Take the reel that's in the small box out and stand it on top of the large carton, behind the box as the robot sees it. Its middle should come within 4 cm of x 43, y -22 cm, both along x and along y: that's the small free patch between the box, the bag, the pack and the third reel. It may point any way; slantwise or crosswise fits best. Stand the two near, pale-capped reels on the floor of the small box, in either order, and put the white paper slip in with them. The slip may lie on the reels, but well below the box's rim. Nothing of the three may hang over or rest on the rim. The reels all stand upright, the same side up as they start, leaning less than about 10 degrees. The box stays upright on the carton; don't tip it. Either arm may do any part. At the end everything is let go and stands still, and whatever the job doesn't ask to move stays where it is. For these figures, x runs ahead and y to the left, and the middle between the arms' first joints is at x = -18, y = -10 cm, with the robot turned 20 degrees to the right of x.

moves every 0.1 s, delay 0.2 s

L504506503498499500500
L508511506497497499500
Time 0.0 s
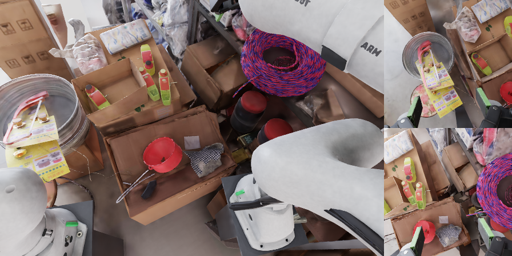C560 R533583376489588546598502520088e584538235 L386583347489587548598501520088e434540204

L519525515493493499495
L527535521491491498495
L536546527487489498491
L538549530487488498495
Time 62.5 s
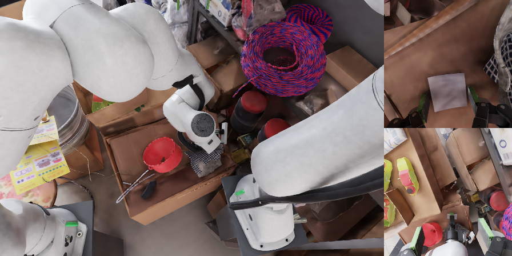C560 R510607418499599510598499519088e560513306 L521715366502592540505540408067e466560320

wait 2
L500502501
L500503501
L500504502500500500473
L500504502500500500473
L500505501500500500476
L498507499499500501486
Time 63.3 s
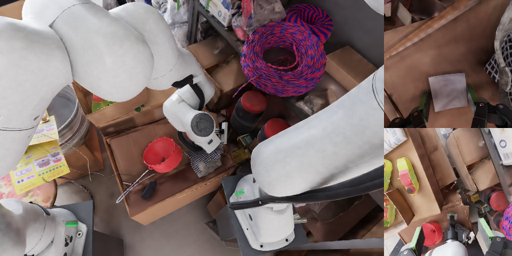C560 R510607418499599510598499519088e560513306 L521715366502592540505540408059e466560320

L498507499499500501486
L498507499499500501486
L498507499
L499507499
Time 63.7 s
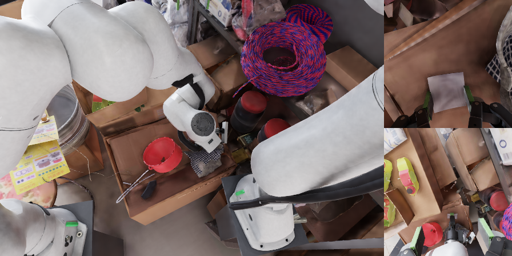C560 R510607418499599510598499519088e560513306 L521714366502592540505540409054e465559320

L499507499
L498507499
L498500496
L498493493
L497471489498500500490
L498450489497501500490
L495434493493504500490
L492434497489505501490
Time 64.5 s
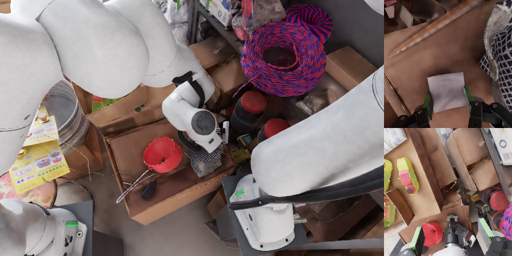C560 R510607418499599510598499519088e560513306 L521707364503592539505539408054e463554318

L493461500491503500490
L490462499492504501490
L496478494494503501490
L489454501493503500490
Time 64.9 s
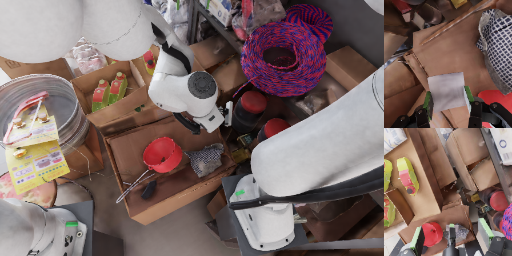C560 R510607418499599510598499519088e560513306 L519684363505596527498527404054e447535312

L478447501491505500490
L466436502488506500490
L451444504490505501490
L447456501491504500490
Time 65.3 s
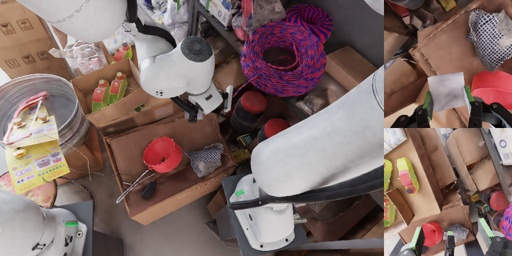C560 R510607418499599510598499519088e560513306 L513665365506598518494519402054e437526305

L438470504494503499490
L435479505496503499490
L433491505497502499490
L434496506
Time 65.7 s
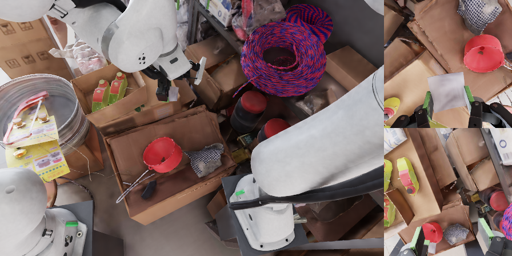C560 R510607418499599510598499519088e560513306 L488648368506599508489509401054e428516285

L433500508
L433500508
L441504507
L449508506
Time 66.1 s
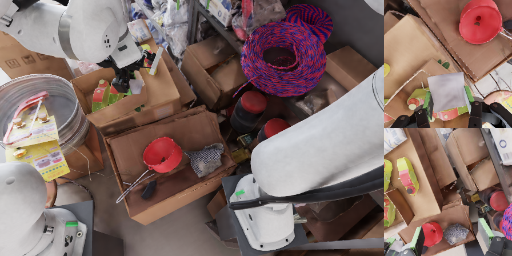C560 R510607418499599510598499519088e560513306 L459646371507600506488507401054e429514275

L469518505
L482525505
L496523503
L498514502
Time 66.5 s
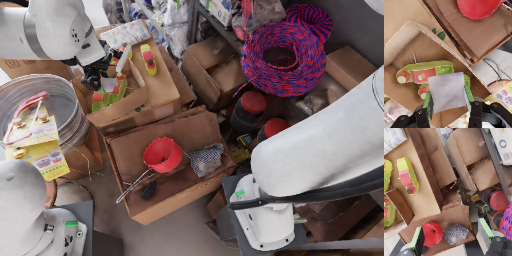C560 R510607418499599510598499519088e560513306 L440650374507600506488507401054e425514277

L501504501
L501502500
hold
hold
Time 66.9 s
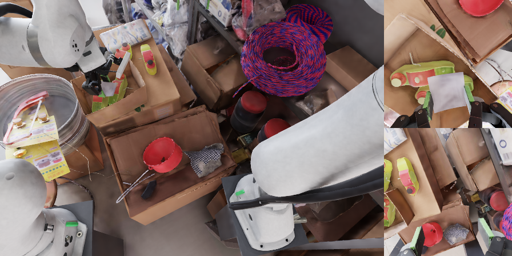C560 R510607418499599510598499519088e560513306 L439655375507600506488507401054e422515283

hold
hold
hold
hold
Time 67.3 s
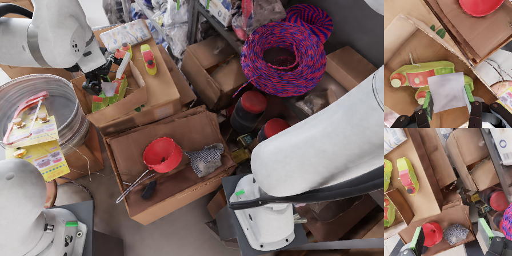C560 R510607418499599510598499519088e560513306 L439656374507600506488507401054e422515283

hold
hold
hold
hold
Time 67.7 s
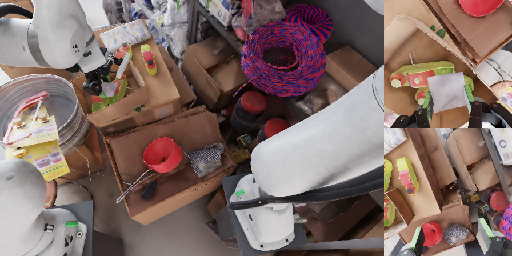C560 R510607418499599510598499519088e560513306 L439656374507600506488507401054e422515284

hold
hold
hold
hold
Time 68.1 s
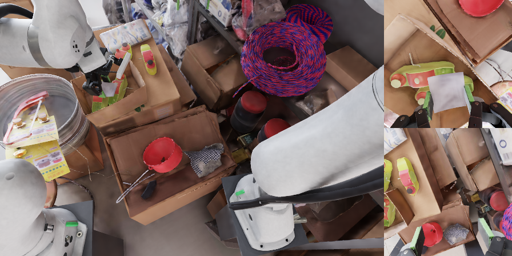C560 R510607418499599510598499519088e560513306 L439656374507600506488507401054e422515284

hold
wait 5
L502507502
L504513504
L505524506501501499490
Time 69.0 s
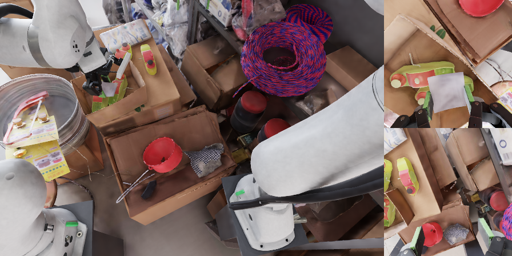C560 R510607418499599510598499519088e560513306 L439656375507600506488507401054e420515286

L504529506
L502524504
L501514503
L499502502
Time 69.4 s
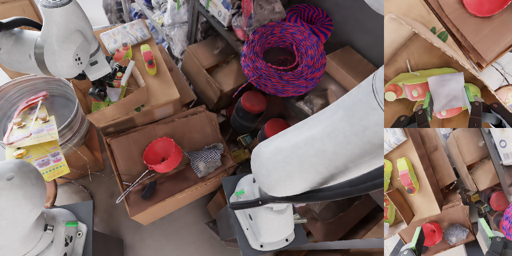C560 R510607418499599510598499519088e560513306 L441666376509599506487507401054e416518294

hold
hold
hold
hold
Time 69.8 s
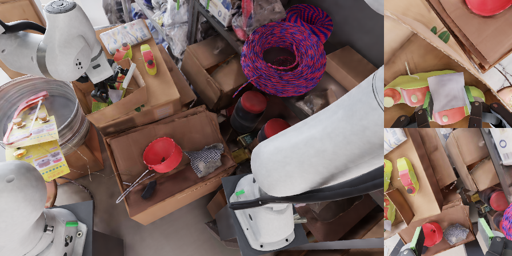C560 R510607418499599510598499519088e560513306 L441668377508599506487508401054e415520297

L500499499500500501514
L500499499500500501510
L499492499500500500510
L497486498
L497468496
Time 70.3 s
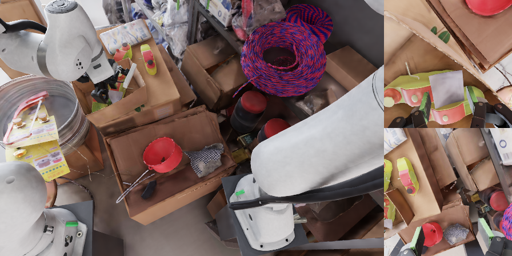C560 R510607418499599510598499519088e560513306 L441667377508599507487508401064e416519296

L498456495
L497449494500500500511
L497451494499500500511
L497462496499500500518
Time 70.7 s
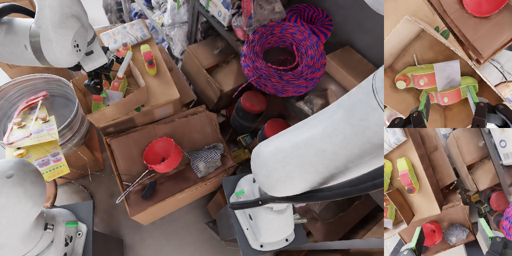C560 R510607418499599510598499519088e560513306 L440653376508599507487508401065e422515283

L499468498499500499509
L499481498500500499511
L500488498
L501496498
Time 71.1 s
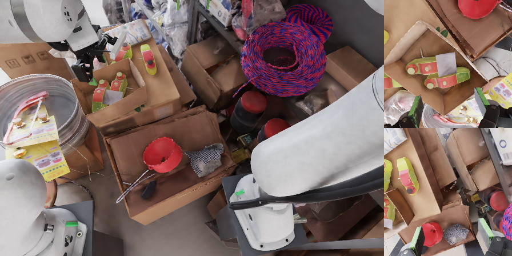C560 R510607418499599510598499519088e560513306 L439638375508599507487508401085e429513269

hold
hold
hold
hold
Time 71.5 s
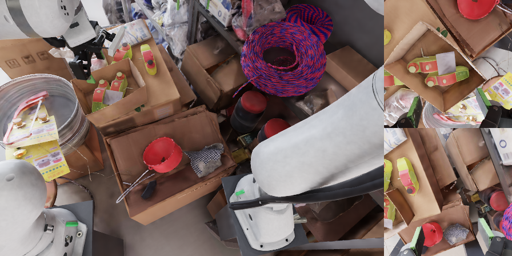C560 R510607418499599510598499519088e560513306 L438635375508599507487508401088e430513267

hold
hold
hold
hold
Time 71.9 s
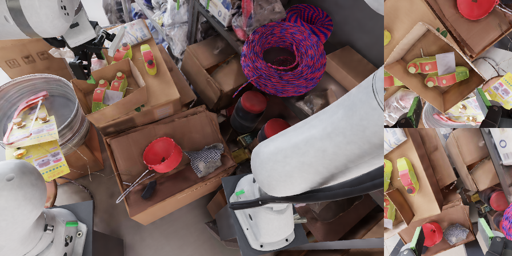C560 R510607418499599510598499519088e560513306 L439636375508599507487508401088e430513267

hold
hold
hold
hold
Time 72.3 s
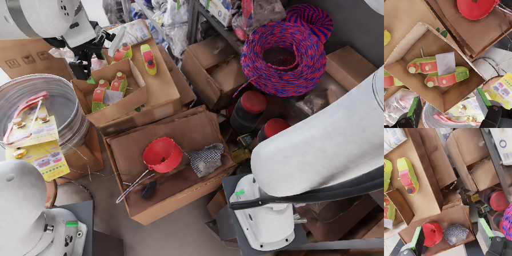C560 R510607418499599510598499519088e560513306 L439636375508599507487508401088e430513267

hold
hold
hold
hold
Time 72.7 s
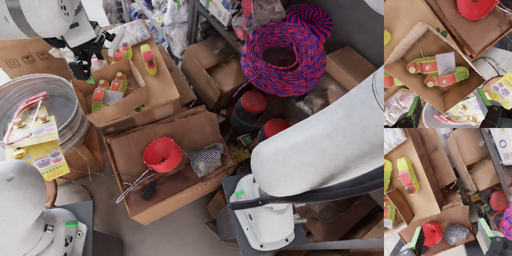C560 R510607418499599510598499519088e560513306 L439636375508599507487508401088e430513266

done
